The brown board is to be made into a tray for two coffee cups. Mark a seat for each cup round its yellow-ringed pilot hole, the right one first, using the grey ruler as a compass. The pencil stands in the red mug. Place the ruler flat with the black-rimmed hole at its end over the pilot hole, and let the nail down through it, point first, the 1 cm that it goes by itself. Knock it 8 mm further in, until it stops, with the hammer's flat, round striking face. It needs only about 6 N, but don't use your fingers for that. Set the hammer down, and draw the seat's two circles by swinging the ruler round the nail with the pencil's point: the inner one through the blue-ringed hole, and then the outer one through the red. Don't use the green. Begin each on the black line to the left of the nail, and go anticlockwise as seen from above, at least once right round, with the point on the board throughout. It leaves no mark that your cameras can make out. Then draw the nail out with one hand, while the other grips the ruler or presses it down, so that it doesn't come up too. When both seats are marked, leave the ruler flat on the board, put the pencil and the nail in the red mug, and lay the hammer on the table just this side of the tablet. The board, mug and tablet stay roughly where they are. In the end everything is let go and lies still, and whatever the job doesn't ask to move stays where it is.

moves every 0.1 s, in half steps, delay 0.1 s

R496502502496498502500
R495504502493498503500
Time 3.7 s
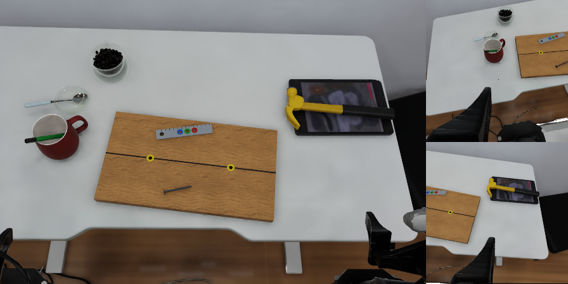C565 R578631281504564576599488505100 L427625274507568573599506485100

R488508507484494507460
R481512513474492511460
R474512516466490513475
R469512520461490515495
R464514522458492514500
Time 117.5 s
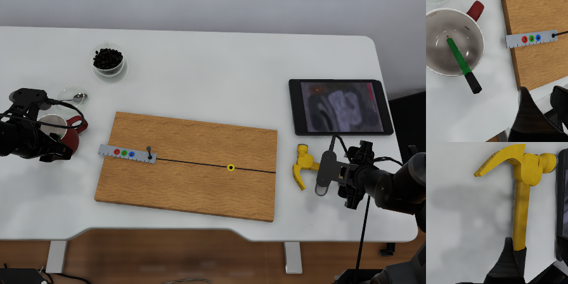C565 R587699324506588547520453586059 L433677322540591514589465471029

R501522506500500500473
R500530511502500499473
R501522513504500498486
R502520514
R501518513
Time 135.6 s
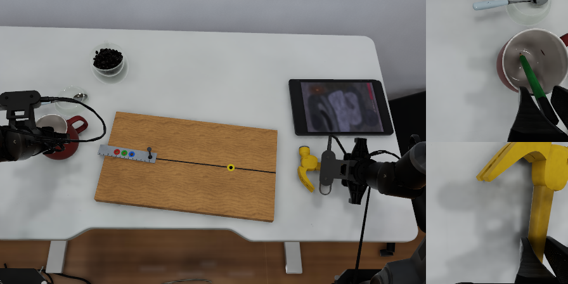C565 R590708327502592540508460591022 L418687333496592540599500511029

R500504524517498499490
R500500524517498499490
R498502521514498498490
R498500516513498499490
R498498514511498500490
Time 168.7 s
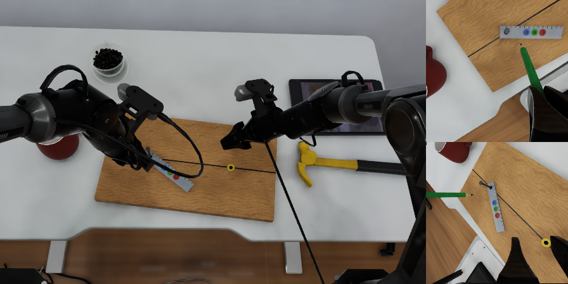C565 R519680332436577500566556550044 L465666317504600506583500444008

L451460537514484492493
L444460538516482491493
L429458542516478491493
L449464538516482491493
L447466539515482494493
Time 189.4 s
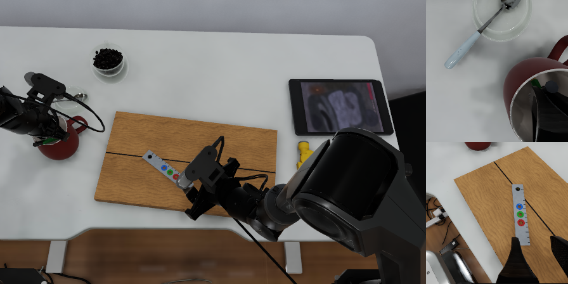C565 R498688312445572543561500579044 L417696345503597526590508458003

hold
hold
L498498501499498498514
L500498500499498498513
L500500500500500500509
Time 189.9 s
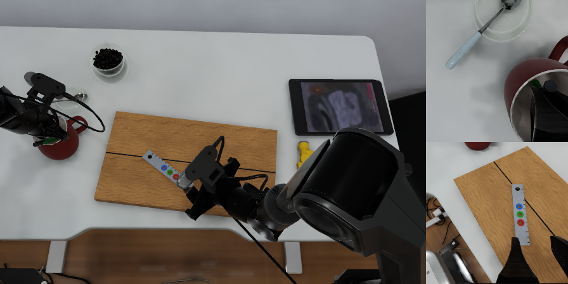C565 R498688312445572543561500579044 L417696345503597526591508458015

hold
hold
hold
L501492502
L501486502
L503468501
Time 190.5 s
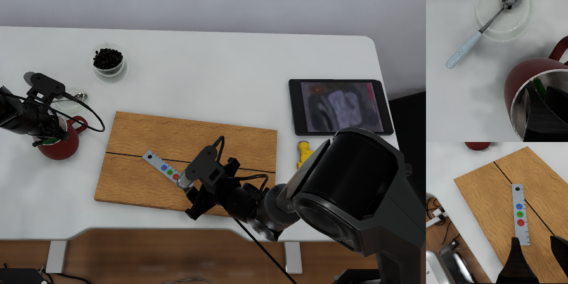C565 R498688312445572543561500579044 L417696345503597525591508459015

L503450501
L503434497
L505426491
L508422474499502498540
L513424459497502499540
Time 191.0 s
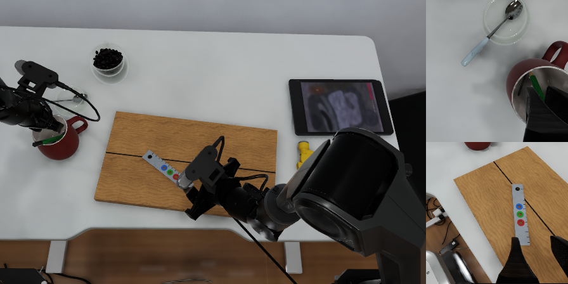C565 R498688312445572543561500579044 L416683345502596527591509459030

L518434446497502499530
L521444443496500500511
L518460453
L514472463
L507486477
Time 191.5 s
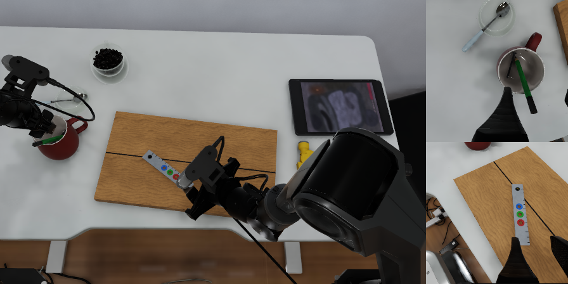C565 R498688312445572543561500579044 L419672337503596526591508460060

L507494486
L505498491
L505498491
L505498491
L505498491
L504498494
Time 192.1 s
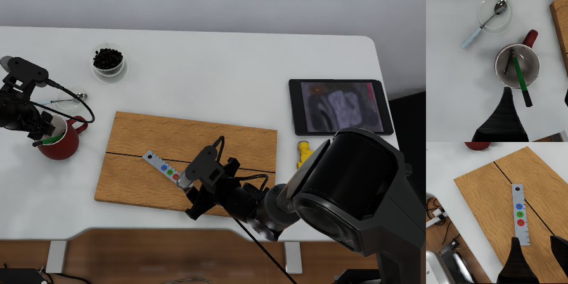C565 R498688312445572543561500579044 L419671335503597526591508460060

L503500497
hold
hold
hold
hold
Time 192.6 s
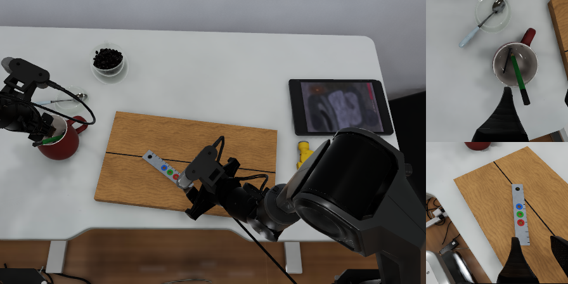C565 R498688312445572543561500579044 L420671335503597525591508459060

hold
hold
hold
hold
hold
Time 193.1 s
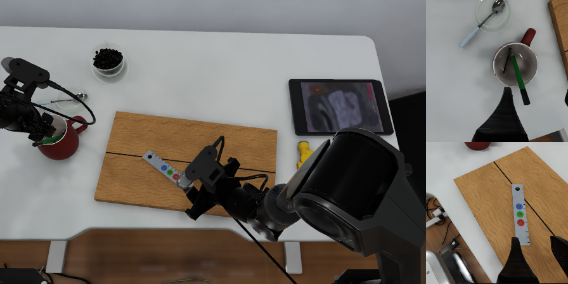C565 R498688312445572543561500579044 L420671335503597525591508459060

hold
hold
hold
hold
hold
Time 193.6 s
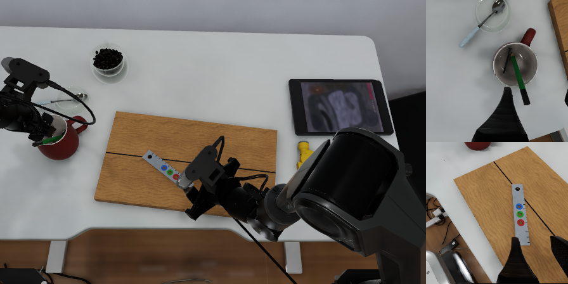C565 R498688312445572543561500579044 L420671335503597525591508459060

done
